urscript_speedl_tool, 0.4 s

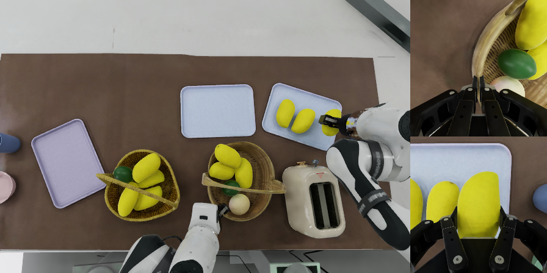R 476 767 170, 7 97 25, 95 1 -31, 61. L 55 776 -131, 24 95 22, 70 -33 64, 6. Camera 851, 2 99 16, 100 -2 0

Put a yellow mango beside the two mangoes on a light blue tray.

speedl(in_tool([0.001, 0.000, 0.000, 0.00, 0.00, 0.00]), a=5) # right
rq_move(193) # right
speedl(in_tool([0.000, 0.000, 0.000, 0.00, 0.00, 0.00]), a=5) # left
rq_move(255) # left
